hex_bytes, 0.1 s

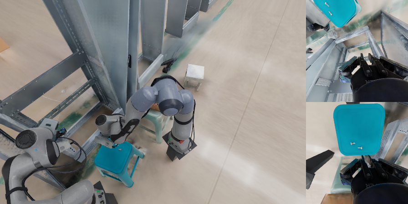R -309 1112 378, -1 100 2, -94 -2 34, 20. L -565 835 301, -26 89 36, -83 -2 -56, 26. Camera 1208, 0 84 54, 100 0 0

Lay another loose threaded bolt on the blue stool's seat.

80780080A80A7F07EFC74800800800800800800B32
